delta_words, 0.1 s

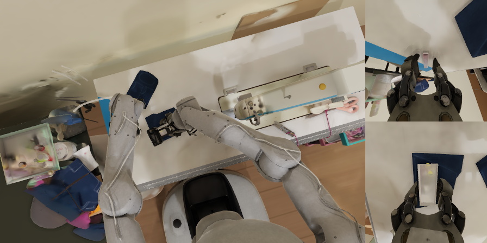R -63 1107 43, -37 91 -19, -45 0 89, 47. L -223 1116 20, -13 93 -35, 93 -1 -37, 30. Camera 1132, 0 100 7, 100 0 0

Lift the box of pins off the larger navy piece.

R right 6 up 17 near 10 tipaway 0 close 12 L right 1 up 23 away 7 tipaway 0 open 1
